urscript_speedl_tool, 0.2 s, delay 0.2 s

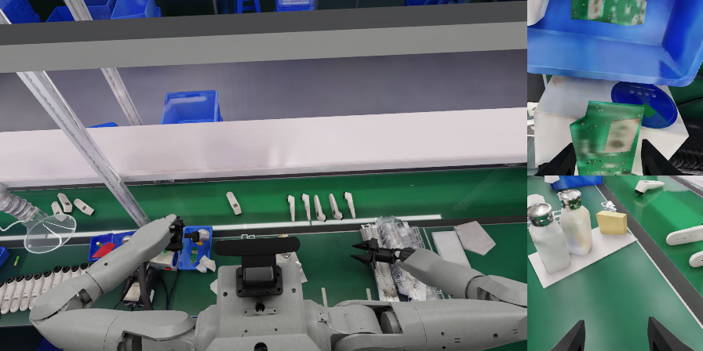R 355 1237 460, -88 37 29, 31 -1 95, 42. L -419 1256 498, -21 98 -3, 12 -1 -99, 43. Camera 1400, -2 82 57, 100 2 0

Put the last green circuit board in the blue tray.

speedl(in_tool([0.000, 0.000, 0.000, 0.00, 0.00, 0.00]), a=5) # right
rq_move(136) # right
speedl(in_tool([0.151, 0.019, 0.036, 0.01, 0.17, -0.07]), a=5) # left
rq_move(165) # left
